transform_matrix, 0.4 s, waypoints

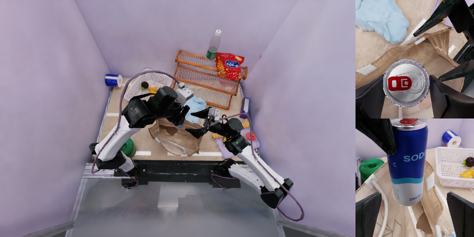R 198 -44 340, 33 94 7, 94 -33 3, 85. L 207 16 396, 49 -61 -63, -75 -66 5, 52. Camera -108 49 967, 45 -4 -89, 0 -100 5
right matrix: -0.047 0.944 0.327 0.198 -0.059 -0.329 0.942 -0.044 0.997 0.025 0.071 0.340; gripper: 0.085
left matrix: 0.447 -0.751 0.487 0.207 -0.444 -0.659 -0.607 0.016 0.777 0.055 -0.628 0.396; gripper: 0.052

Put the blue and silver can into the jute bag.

right matrix: -0.073 0.808 0.585 0.280 -0.069 -0.589 0.805 -0.101 0.995 0.019 0.098 0.385
left matrix: 0.447 -0.751 0.486 0.207 -0.445 -0.658 -0.608 0.016 0.776 0.055 -0.628 0.396; gripper: 0.046
